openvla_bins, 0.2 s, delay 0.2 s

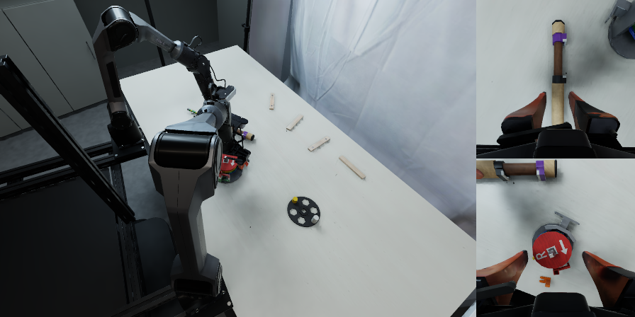R -33 -7 766, 7 49 87, 84 44 -32, 98. L -72 -164 934, 28 71 65, -52 68 -52, 38. Camera 688, 1 -61 -79

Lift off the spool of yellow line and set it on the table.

128 128 128 128 128 128 252 128 128 128 128 128 128 100
